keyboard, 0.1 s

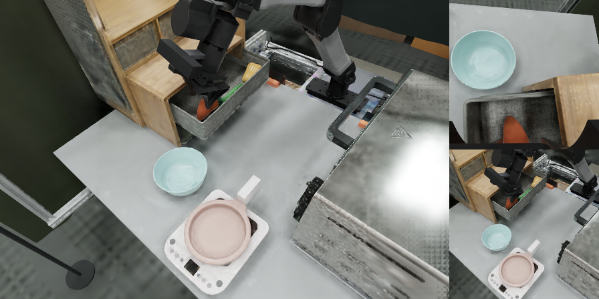R -85 460 512, -48 85 -22, -68 -21 70, 49. Camera 602, -6 79 61, 100 7 0

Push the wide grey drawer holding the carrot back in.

> d8 r15 s2 q1 j2 x1
